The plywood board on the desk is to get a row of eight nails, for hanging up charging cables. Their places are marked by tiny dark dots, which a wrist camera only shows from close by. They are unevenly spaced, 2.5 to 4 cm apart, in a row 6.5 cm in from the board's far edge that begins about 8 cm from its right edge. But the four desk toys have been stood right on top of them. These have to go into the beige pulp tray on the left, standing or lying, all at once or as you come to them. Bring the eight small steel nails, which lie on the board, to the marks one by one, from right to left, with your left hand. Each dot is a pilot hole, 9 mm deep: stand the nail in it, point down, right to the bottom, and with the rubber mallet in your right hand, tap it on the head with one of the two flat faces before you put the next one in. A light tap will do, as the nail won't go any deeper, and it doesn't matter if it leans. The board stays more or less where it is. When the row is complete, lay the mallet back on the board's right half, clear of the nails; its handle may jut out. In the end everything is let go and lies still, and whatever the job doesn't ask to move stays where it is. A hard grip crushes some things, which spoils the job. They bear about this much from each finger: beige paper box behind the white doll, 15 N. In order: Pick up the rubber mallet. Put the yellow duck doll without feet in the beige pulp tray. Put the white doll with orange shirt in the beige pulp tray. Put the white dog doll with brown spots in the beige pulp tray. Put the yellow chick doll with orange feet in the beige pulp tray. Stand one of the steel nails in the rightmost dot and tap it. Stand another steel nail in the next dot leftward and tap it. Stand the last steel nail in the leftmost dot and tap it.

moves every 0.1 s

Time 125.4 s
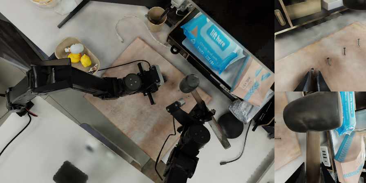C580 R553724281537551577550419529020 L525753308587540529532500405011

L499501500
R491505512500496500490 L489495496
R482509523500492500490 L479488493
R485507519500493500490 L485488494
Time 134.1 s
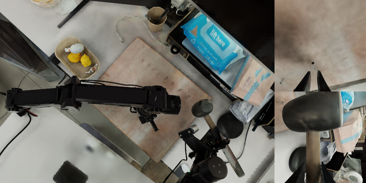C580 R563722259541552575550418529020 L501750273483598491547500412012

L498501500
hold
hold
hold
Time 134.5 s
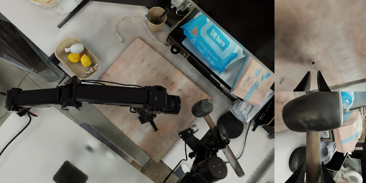C580 R563722259541552575550418529020 L500750273482598491547500412012

hold
L500504500
L501508500499499500500
L502511500
L502512500
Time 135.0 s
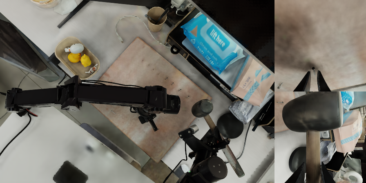C580 R563722259541552575550419529020 L500753273481598490548500412012

L501508500
L502502499
L501503499500500499488
L501503500500500499488
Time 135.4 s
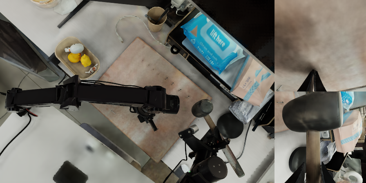C580 R563722259541552575550419529020 L500754273481598489548500412002

L502503500
L502503500
L502502500
L502502500
L502497499
L502491499
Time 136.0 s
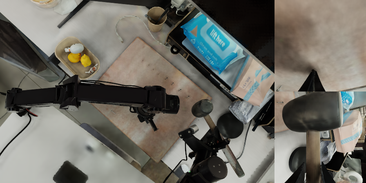C580 R563722259541552575550419529020 L500754273483598489548499412001

L501480500501501493500
L498470500502503487499
L502473499501502487499
L505485500501501492499
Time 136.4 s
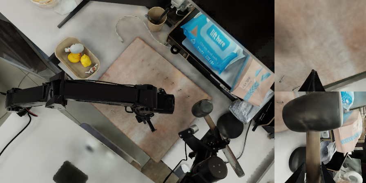C580 R563722259541552575550419529020 L501747272494599490546494411001

L500497501
L498497502
L498496502
L498496502
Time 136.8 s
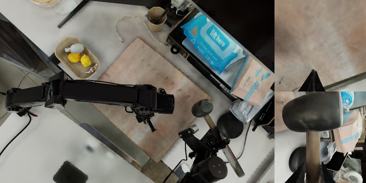C580 R563722259541552575550419529020 L501747272494599490546494411001

L499497501
L499497501
hold
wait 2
L502495508503501494499
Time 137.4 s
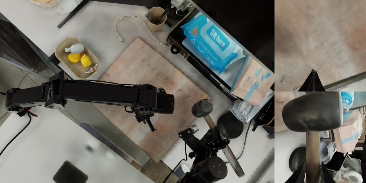C580 R563722259541552575550419529020 L500747273494599491545495411001

L504491517506501487499
L509492524508501481499
L513497527509501478499
L514501527509502478499
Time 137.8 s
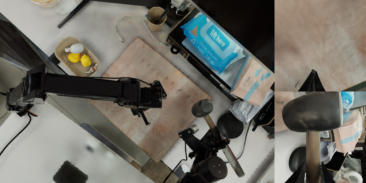C580 R563722259541552575550419529020 L500745281514599501543495410001

L515500527509502477499
L515498528509502477499
L516497528509502477499
L516497528510502477499
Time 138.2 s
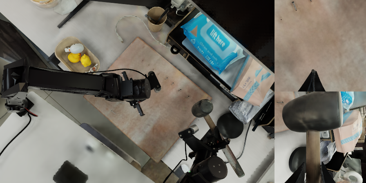C580 R563722259541552575550419529020 L502746292539591511539495408001

L515497527510502476499
L515496527510502476499
L516494528510502476499
L515492528510502476499
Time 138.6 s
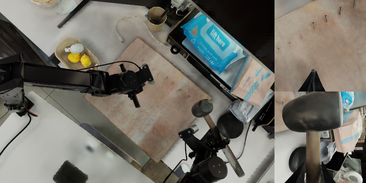C580 R563722259541552575550419529020 L504748302561577520536496407001

L514492527510502476499
L515492525510502475499
L515492522509502477499
L512493514506502483499
